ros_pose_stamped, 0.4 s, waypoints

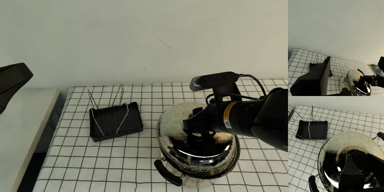R 282 -113 220, 59 20 -78, 25 -97 -6, 36. L 213 228 414, 93 -31 -20, -18 -85 49, 100. Camera 26 10 579, 68 4 -73, 0 -100 -5
right_pose: {position: {x: 0.2820, y: -0.1135, z: 0.2203}, orientation: {x: -0.937, y: -0.107, z: -0.324, w: 0.071}}
right_gripper: {position: 0.0360}
left_pose: {position: {x: 0.2127, y: 0.2281, z: 0.4145}, orientation: {x: 0.771, y: 0.079, z: 0.577, w: 0.259}}
left_gripper: {position: 0.1004}

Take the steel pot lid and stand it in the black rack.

right_pose: {position: {x: 0.3108, y: -0.0784, z: 0.2677}, orientation: {x: -0.926, y: -0.015, z: -0.302, w: 0.224}}
right_gripper: {position: 0.0000}
left_pose: {position: {x: 0.2608, y: 0.1951, z: 0.4477}, orientation: {x: 0.759, y: 0.164, z: 0.494, w: 0.392}}
left_gripper: {position: 0.0591}
